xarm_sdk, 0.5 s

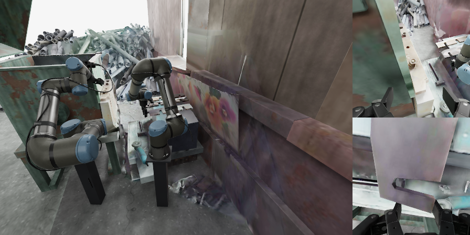R 571 -55 -7, 1 -1 -100, -89 -45 -1, 57. L 259 198 406, 80 15 -59, 11 -99 -10, 87. Camera -829 -426 742, 88 3 -48, 4 -100 0
right.set_servo_cartesian([571.2, -55.3, -7.3, -179.5, -0.8, -63.4])
right.set_gripper_position(557)
left.set_servo_cartesian([259.4, 198.0, 405.8, -170.0, -53.4, -1.8])
left.set_gripper_position(846)

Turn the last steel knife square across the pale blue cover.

right.set_servo_cartesian([573.3, -66.5, -6.6, -179.5, -1.0, -63.6])
right.set_gripper_position(549)
